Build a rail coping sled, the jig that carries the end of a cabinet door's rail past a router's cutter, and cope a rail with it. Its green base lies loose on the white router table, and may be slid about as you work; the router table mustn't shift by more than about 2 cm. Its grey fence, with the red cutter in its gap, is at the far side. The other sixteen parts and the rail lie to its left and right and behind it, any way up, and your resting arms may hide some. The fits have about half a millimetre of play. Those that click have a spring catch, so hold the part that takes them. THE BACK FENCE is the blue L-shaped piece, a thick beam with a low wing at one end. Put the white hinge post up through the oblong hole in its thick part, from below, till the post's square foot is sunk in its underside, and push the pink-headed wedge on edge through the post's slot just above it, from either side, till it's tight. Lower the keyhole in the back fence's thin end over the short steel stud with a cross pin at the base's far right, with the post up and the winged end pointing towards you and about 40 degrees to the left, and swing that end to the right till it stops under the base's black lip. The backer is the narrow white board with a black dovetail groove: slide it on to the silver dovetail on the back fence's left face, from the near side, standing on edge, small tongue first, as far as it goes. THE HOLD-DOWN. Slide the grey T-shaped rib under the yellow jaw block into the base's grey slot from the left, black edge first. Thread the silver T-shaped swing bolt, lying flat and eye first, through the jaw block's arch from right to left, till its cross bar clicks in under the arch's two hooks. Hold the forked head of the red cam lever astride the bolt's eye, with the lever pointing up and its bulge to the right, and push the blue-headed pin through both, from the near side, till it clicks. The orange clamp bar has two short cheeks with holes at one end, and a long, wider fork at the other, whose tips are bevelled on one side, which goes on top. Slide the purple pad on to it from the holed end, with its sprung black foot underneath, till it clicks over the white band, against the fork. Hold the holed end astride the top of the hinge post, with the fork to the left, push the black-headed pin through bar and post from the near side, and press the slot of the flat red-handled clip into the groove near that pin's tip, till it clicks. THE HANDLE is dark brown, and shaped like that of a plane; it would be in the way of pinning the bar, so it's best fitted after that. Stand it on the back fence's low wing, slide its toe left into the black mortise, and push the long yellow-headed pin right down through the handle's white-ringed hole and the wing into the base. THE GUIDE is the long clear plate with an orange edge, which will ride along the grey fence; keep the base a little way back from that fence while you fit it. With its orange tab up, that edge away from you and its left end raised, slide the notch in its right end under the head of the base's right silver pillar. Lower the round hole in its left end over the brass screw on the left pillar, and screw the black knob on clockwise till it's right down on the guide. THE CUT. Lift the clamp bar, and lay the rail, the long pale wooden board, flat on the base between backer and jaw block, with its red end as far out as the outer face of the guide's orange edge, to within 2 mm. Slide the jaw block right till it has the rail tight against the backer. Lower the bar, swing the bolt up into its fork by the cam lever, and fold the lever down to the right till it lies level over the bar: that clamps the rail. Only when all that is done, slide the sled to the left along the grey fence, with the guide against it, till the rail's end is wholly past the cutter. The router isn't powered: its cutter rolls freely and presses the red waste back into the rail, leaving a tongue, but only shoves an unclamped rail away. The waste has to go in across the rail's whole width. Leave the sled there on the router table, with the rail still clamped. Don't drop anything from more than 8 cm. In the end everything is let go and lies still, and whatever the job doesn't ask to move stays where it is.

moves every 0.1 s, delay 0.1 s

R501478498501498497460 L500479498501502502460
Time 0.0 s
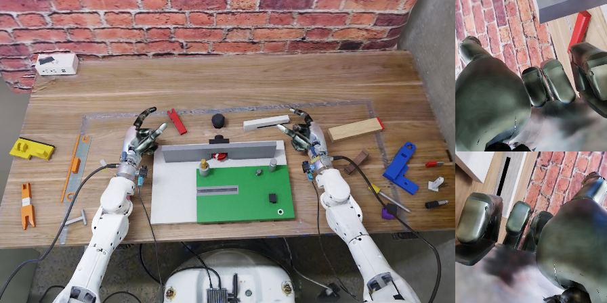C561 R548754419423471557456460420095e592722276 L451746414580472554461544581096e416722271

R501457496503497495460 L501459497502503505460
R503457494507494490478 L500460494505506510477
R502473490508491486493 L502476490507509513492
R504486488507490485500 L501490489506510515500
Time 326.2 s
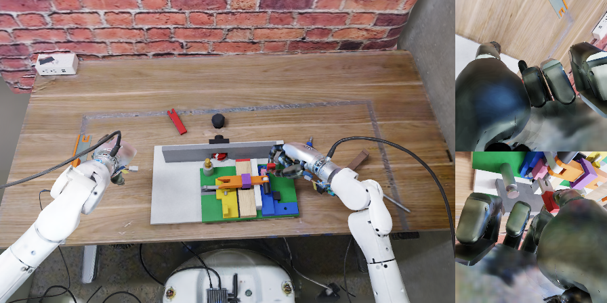C561 R533748375417556500501502400008e593725254 L430731364482598504509498600039e381686256

R491500499500500502496
R494501499
R498501499
hold
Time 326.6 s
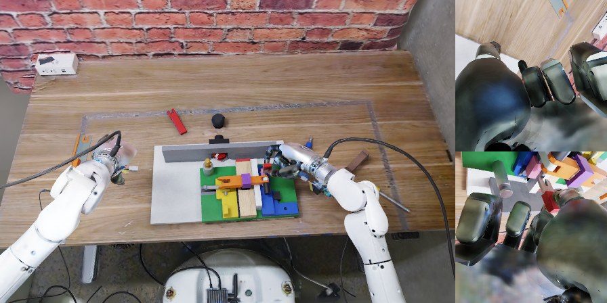C561 R530748375416554500501503400008e592726254 L430731364482598504509498600039e381686256

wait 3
R498500499500497501496
R497501498500494503496
R500501500500496501496
R503501502
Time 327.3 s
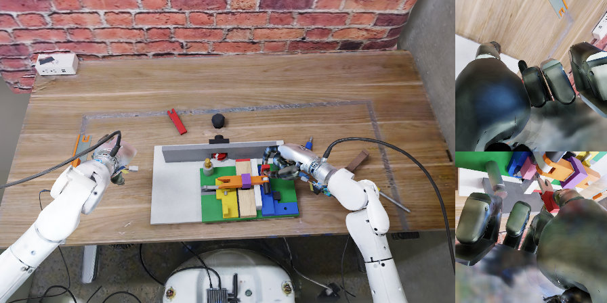C561 R529748374415552496506502400008e593726255 L430731364482598504509498600039e381686256

R502499501
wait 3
R502500501501499499496
hold
hold
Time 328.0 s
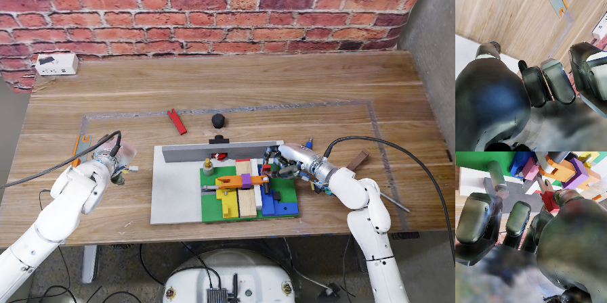C561 R530748374415553496507503400008e593725256 L430731364482598504509498600039e381686256

hold
hold
R500502500
R500504500
R500505500
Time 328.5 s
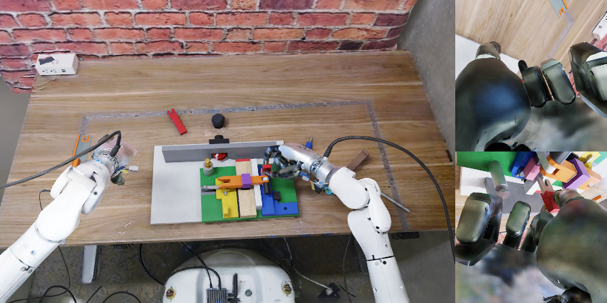C561 R530749375415553496507503400008e594725256 L430731364482598504509498600039e381686256

R499505499
R499506499
R499507499
R499507499
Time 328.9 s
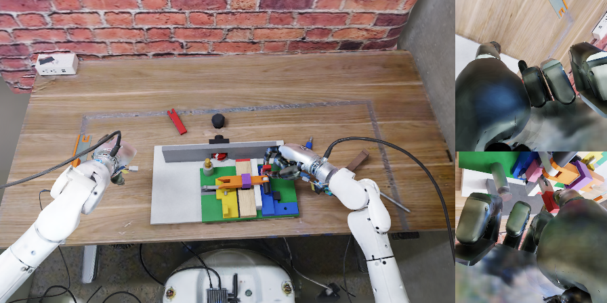C561 R530750375415553496507503400008e594725256 L430731364482598504509498600039e381686256

R499507499
R500508499499500501496
R500508499
R500507499
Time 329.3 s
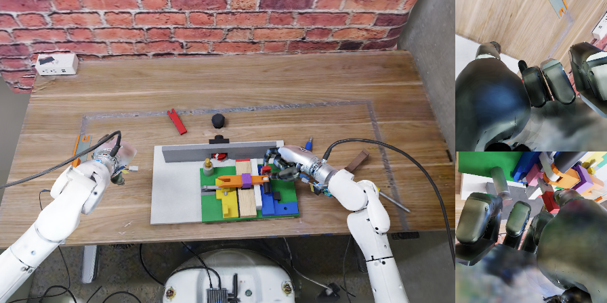C561 R530752375415552496507503400008e593725256 L430731364482598504509498600039e381686256

R500508499
R500506499
R500504499
R500503499
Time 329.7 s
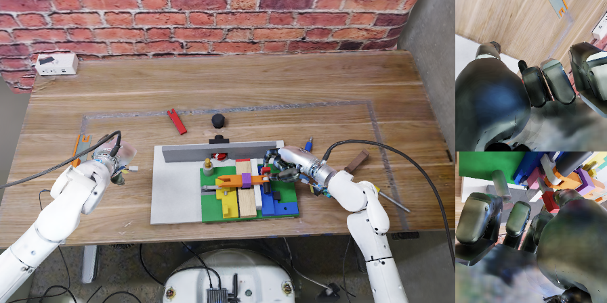C561 R530753375415552496507503400008e593725256 L430731364482598504509498600039e381686256

R500503499
R500503499
R500503499
R500503499
R500503499
R500502499
R500501500
R500500500
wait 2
R500500500500500500514
R500500500500500500514
R500500500500500500507
R499497500
R499497500
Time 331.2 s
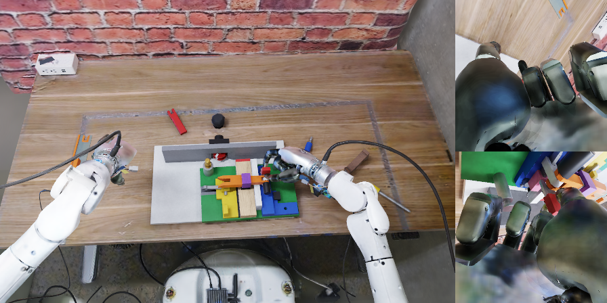C561 R530754375415552496507503400016e593725256 L430731364482598504509498600039e381686256

R499498500
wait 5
R500477501
R500454500
R501463502
R502486503
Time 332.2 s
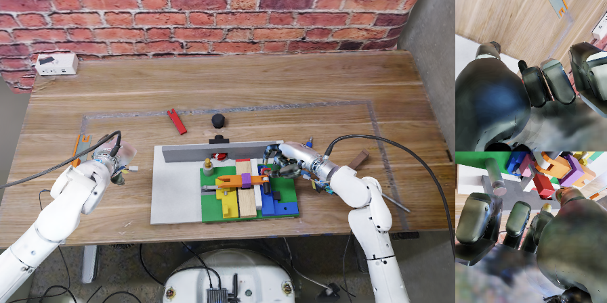C561 R529744374414551495507503400016e594725256 L430731364482598504509498600039e381686256

R502501501
R502501500
R502501500
R502501500
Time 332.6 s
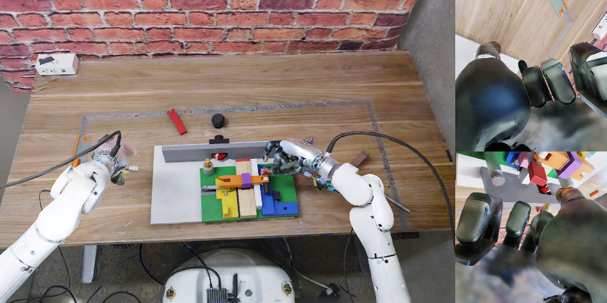C561 R530742375414552496507503400016e594725256 L430731364482598504509498600039e380686256

R501501500
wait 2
L509501512502507503500
L518503523503513506500
L514502519502510505500
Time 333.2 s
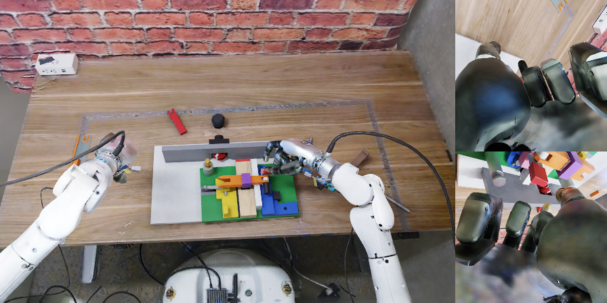C561 R530742375415552496507503400016e594725256 L432732367480598506515497599039e381685258

L515503521503510504500e508514519
L519504527504513505500e512519523
L518505520502510503500
L517505521503510504500
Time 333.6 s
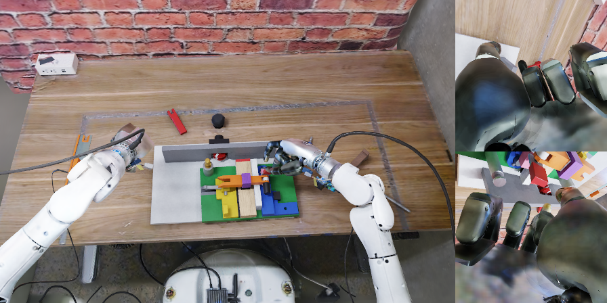C561 R530742375415552496507503400016e594725256 L438733376474596514531495595039e383688267

L520508526504512505500
L518508519502510504500
L518508520502510504500
L520510525503512505500
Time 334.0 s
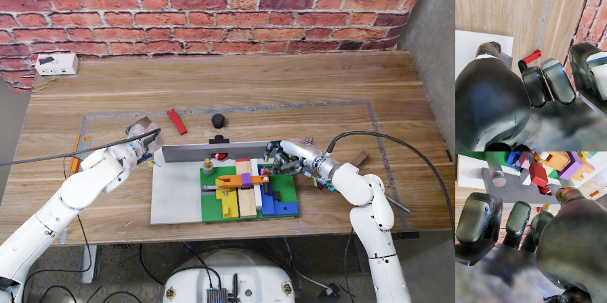C561 R530742375415552496507503400016e594725256 L444736384470593522545494589039e386691274

L518510520502510504500
L518510520502510504500
L520513524503513505500
L517512520502511504500
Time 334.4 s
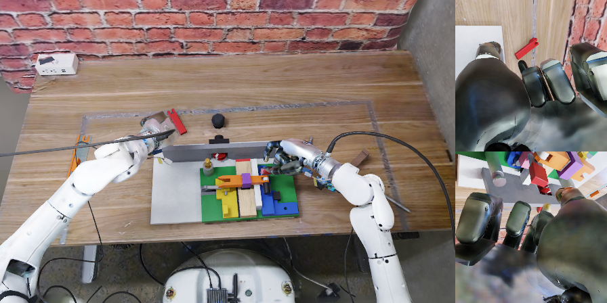C561 R530742375415552496507503400016e594725256 L451741393467589531559494580039e391694282

L517513520502510504500
L519515524503511505500
L518515520502510504500
L518516519502510504500
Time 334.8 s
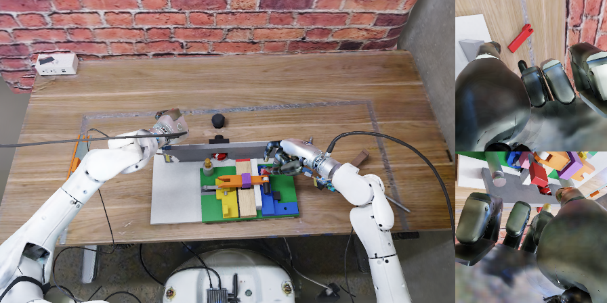C561 R530742375415552496507503400016e594725256 L457746402467586539571496570039e396695290

L519518522503512505500
L519519520502511504500
L515521520502509504500
L512523522502509504500
